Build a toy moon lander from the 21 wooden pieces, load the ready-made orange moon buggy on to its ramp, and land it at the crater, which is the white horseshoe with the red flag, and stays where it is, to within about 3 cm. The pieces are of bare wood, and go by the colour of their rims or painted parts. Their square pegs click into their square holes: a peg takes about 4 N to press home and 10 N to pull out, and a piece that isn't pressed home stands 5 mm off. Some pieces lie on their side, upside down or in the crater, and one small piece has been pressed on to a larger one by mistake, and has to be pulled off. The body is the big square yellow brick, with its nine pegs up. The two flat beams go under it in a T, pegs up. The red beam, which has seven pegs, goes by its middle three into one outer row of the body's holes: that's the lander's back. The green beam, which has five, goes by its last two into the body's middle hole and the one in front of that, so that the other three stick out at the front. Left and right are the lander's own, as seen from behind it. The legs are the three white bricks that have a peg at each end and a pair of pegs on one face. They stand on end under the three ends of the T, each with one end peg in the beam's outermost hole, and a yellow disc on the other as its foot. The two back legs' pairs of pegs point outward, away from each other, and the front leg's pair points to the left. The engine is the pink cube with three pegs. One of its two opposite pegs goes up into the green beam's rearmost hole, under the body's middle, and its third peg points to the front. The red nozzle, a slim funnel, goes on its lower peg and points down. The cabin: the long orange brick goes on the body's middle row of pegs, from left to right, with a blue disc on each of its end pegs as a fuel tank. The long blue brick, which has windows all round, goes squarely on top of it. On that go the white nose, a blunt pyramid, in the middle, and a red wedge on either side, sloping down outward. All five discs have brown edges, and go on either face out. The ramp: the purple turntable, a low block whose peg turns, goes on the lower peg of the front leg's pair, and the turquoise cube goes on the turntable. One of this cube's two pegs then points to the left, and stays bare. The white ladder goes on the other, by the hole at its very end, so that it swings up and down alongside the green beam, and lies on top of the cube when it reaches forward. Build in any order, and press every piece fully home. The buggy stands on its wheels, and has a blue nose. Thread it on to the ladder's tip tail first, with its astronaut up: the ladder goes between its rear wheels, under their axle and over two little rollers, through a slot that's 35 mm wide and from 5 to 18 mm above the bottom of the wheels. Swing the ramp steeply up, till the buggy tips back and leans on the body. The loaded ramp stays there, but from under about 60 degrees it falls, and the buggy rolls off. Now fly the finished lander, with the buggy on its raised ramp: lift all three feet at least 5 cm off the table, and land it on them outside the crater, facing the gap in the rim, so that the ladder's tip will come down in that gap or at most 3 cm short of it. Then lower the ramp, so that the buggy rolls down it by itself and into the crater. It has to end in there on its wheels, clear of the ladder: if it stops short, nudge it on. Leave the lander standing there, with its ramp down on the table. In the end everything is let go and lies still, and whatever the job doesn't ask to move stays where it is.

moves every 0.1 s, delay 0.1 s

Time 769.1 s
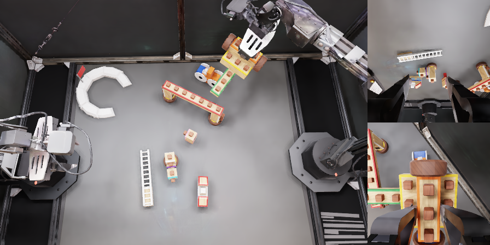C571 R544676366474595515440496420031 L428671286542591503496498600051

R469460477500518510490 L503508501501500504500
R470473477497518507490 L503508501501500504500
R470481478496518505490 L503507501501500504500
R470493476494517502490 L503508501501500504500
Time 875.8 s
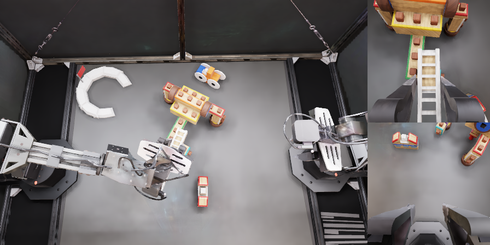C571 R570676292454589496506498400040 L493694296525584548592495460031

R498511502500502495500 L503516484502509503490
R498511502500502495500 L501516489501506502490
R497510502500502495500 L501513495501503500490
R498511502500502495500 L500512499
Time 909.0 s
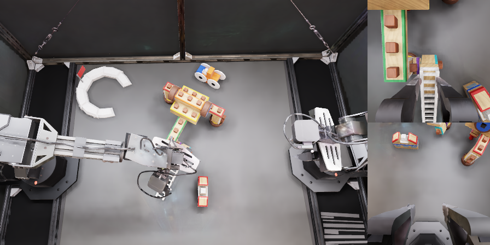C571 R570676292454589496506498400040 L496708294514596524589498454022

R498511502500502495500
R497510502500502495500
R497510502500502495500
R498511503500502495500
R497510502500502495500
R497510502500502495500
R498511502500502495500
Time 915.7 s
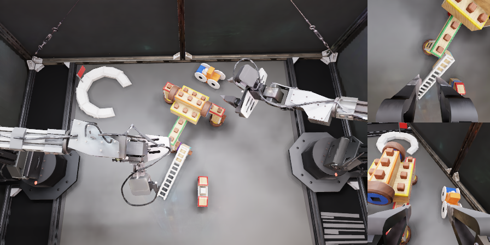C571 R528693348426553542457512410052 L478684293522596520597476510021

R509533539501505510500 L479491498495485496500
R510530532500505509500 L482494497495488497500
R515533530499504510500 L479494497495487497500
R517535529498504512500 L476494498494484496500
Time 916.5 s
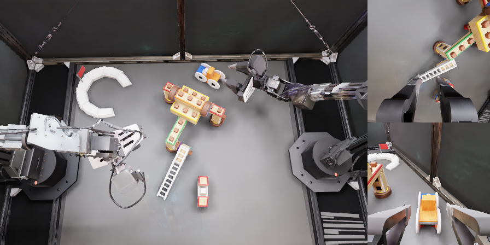C571 R531706368417528548450502413052 L465676291527595516583469545021

R493529509498501502500 L473498496492481496500
R498518504497501501500 L474498497492481496500
R503512500497501500500 L473500496491481497500
R504511500 L474500496491482497500
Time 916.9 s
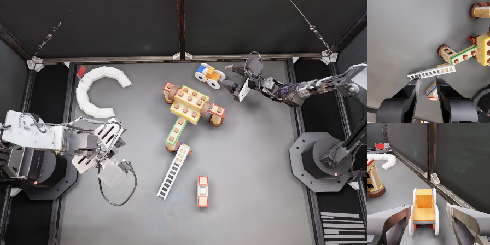C571 R529714372416524549450500414052 L455673290530594513566469568021

R504511499497501499500 L474502496491482497500
R504512499497501499500 L474503496491481498500
R505511499497502499500 L475504496491481498500
R505512499497502499500 L476504496491482498500
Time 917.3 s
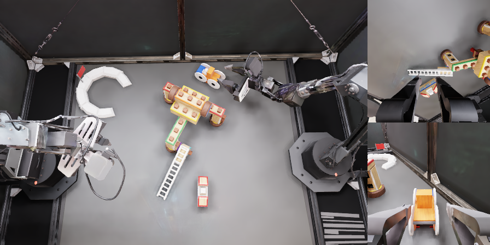C571 R529714372416524549449500414052 L447671289533594510547474584021

R504511498497501499500 L476506495491482498500
R504511499 L476508495490482499500
R504511498 L477508495490482498500
R505511499497501499500 L479508496491483499500
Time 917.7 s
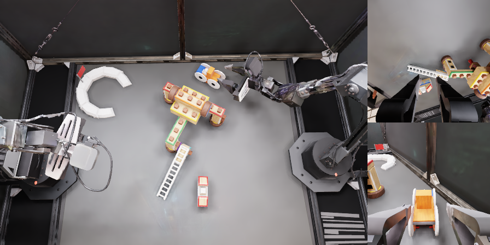C571 R529714372416524549449500414052 L438670287537593507526482595021

R504511499 L486509497494488500500
R504512498497501499500 L489509497494491501500
R505511499497501499500 L490508497495491501500
R505511499 L490509497495491501500
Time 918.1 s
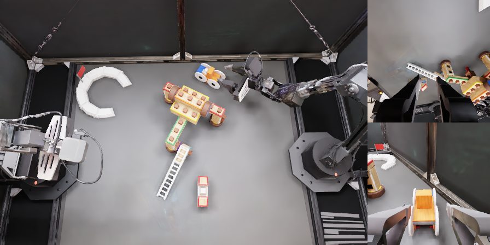C571 R529714372416524549449500414052 L433671286539592505511490599021

R505511499497501499500 L491509498496493501500
R505510500 L493508497496494501500
R505511499497501499500 L492509497496493502500
R504510500 L492509497495492502500
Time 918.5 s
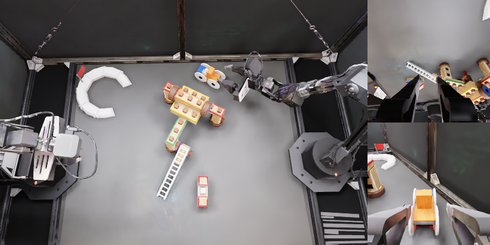C571 R529714372416524549449500414052 L430671286541591504502495600021

R504510500 L494509498497495502500
R506512499497502499500 L497508498498497502500
R505511499497501499500 L499506499
R505511499497501499500 L500507500
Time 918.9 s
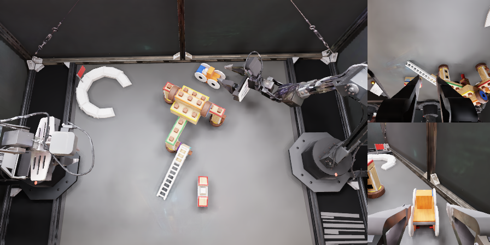C571 R529714372416524549449500414052 L428671285541591503497498600021

R504512498497501499500 L500508500500499503500
R505510500 L501507500
R505511499497501499500 L501507500
R504511498 L501507499
R505512498497501499500 L500508500500500503500
R505511499497501499500 L501507500
R504510499 L501507499
R505511499497501499500 L500507500500499503500
R505511499497501499500 L500508500500499503500
R505511499497501499500 L501507500
R505511499497501499500 L501507499
R504510499 L501507499
R506511499497501499500 L501507500
R506512499497502499500 L501507500
R500514503497502499500 L501507500
R493516505496501499500 L501507500
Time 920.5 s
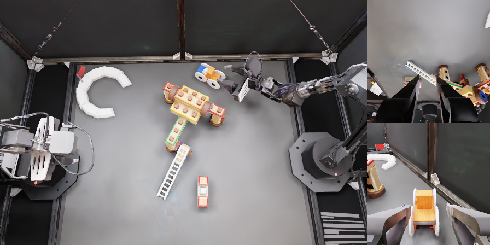C571 R529714373416524549449500414052 L428672285541591503496499600021

R494514505497501499500 L500507500
R494516503497500498500 L501506500
R495515506497501499500 L501506500
R495515505497501499500 L501507499
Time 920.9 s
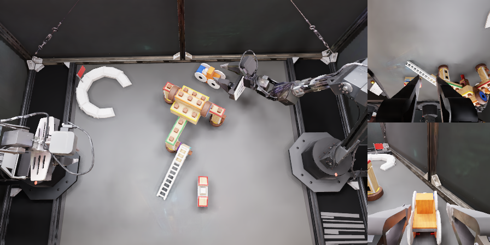C571 R525715374416524549450500414052 L428672285541591503496499600021

R498514503497501499500 L500507499500500503500
R498514501497501499500 L501506500
R499514502497501499500 L501506500
R498514503497501499500 L501506499
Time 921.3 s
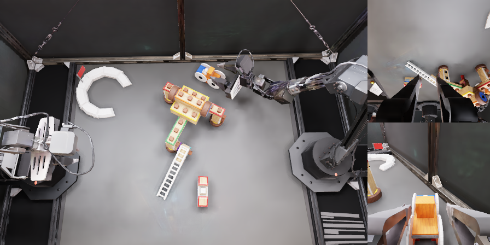C571 R522716376416524549450500413052 L428672285541591503496499600021

R497514503497501499500 L501506499
R498514503497501499500 L501506500
R501514501497501499500 L501505500
R503511501497501499500 L501506500
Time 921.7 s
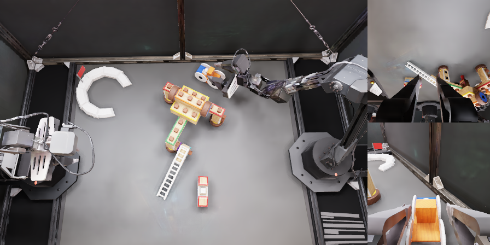C571 R520717377416524548450500413052 L428672285541591503496499600021

R504511501497502499500 L501506499
R504512500497501499500 L501506499
R505512499497501499500 L502505500
R504511499497501499500 L501505500
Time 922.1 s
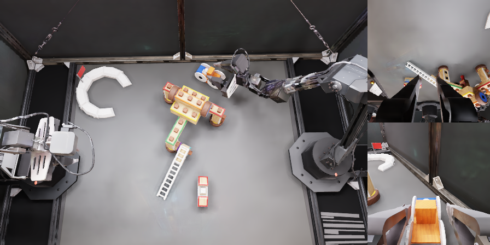C571 R520717377416525549450500413052 L428672285541591503496499600021

R505512499497501499500 L501505499
R505511499497501499500 L502505499
R504511499497501499500 L502505500
R505512499497501499500 L501506500
R505510500497502499500 L501506499
R505511499497501499500 L501505500
R504511499 L501505500
R505510499 L502505500
R505509500 L502505499
R506511500497502499500 L501505500
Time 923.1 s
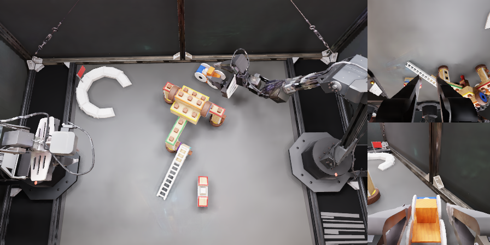C571 R520717377416525548450500413052 L428672285541591503496499600021

R505510500497502500500 L501505500
R505511499497502500500 L502504499
R505509500 L501506500
R505510499497501499500 L501506500
R505511499497501499500 L502505499
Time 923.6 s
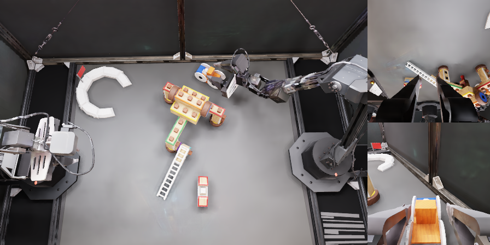C571 R520717377416525549450499414052 L428672285541591503496499600021

R505511499497501499500 L501505499
R504510499 L501505499
R504510499 L502505500
R504510499497501499460 L502505500
R504509499498501499460 L502504500
R505510499498501499461 L502505499
R505509500497501500471 L501505499
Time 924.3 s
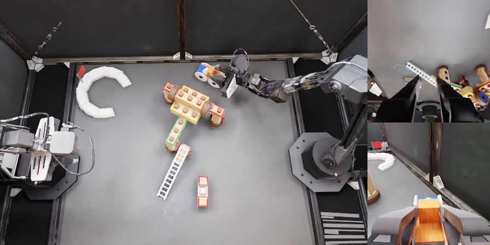C571 R519717377416525548450500413029 L428672285541591503496499600021

R505510500497501500471 L501505499
R505510499497501500471 L502505499
R506510499 L501506500
R505510500497502500490 L502505500
R506510500497502500490 L502504500
R505510500 L501506500
R505509500 L502505500
R505511499497501499490 L502504499
R505509500 L502505499
R506510500497501499490 L502505499
R506510500 L501505500
R506511500497502499490 L502505500
R506509500497502500490 L501505499
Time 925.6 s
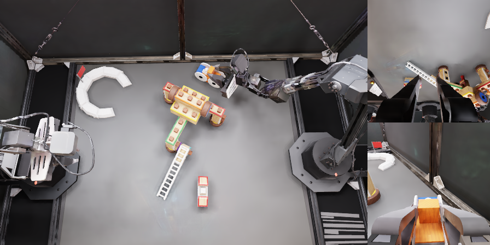C571 R519717377416525548450500413029 L428672285541591503496499600021

R506510500 L501505500
R506510500497502500490 L501505499
R506510500 L502505500
R502496501499501500490 L502505499
R499484502500501501490 L501505499
R486469504504502504490 L501505499
R474461506508502507490 L502505500
R466458504509501508490 L502505499
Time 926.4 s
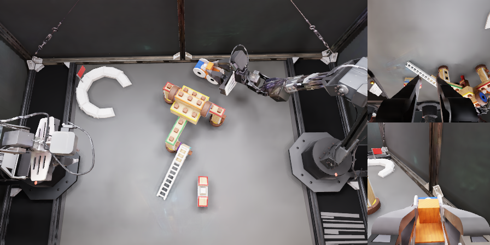C571 R516710378416521550449502414029 L428672285541591503496499600021

R464455503509502509490 L501505500
R465453501509503510490 L502505499
R466452499508503510490 L502505499
R466450494507502511490 L501505499
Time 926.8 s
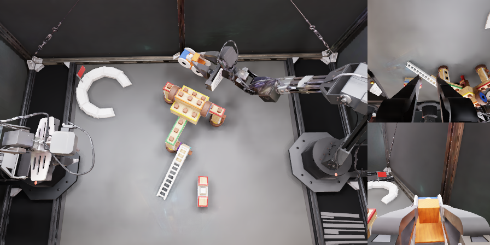C571 R502693377415506552448507415029 L428672285541591503496499600021

R467449492506502512490 L501504500
R468450489505502512490 L502505499
R469449486504502512490 L501505499
R471449483503502512490 L501504500
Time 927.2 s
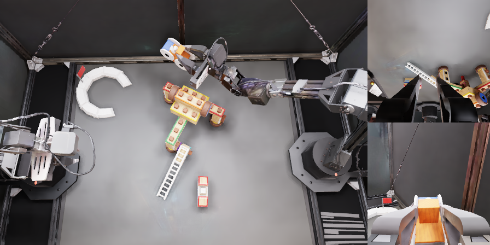C571 R490675372416491553446507416029 L428672285540592503496499600021

R473450480501502512490 L501503500
R474456477500501511490 L501504500
R475462475499501509490 L501504500
R475481475497501506490 L501504500
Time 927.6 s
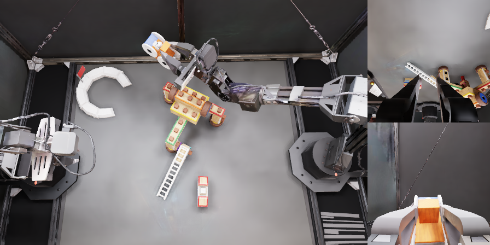C571 R480658363418479553445502416029 L428672285540592503496499600021

R474498475495500502490 L501503500
R481508483496500500490 L501504499
R481520483495500498490 L502504500
R482525483495501497490 L501503499
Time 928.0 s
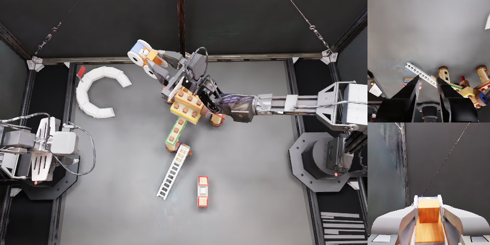C571 R472654353418478553446497416029 L428672285540592503496499600021

R481528483495500496490 L501504500
R481530479495499495490 L501503500
R483532479496500494490 L501504500
R484533479496500494490 L501504499
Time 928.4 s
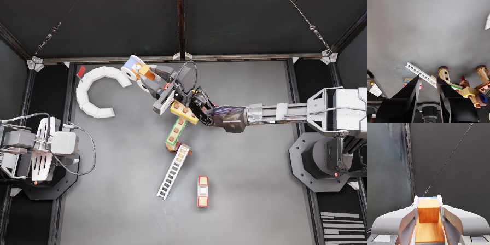C571 R466661345417485554446495416029 L428672285540592503496499600021

R484536477495500494490 L501504499
R485536475495499493490 L500504499
R486535476496499493490 L501504500
R488535476496499493490 L501503500
